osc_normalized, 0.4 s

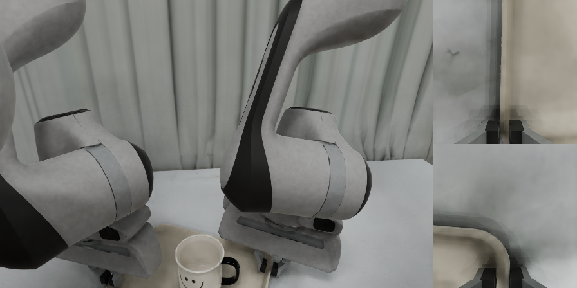R 250 -79 17, -14 18 -97, -38 -92 -11, 11. L 248 197 20, -9 -8 -99, -40 -91 11, 8. Camera -93 44 421, 90 -7 -42, -8 -100 0

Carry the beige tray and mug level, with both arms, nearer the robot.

[0.000, 0.000, 0.011, -0.004, -0.007, -0.007, 0.33, -0.002, 0.000, 0.014, 0.001, -0.004, 0.000, 0.48]
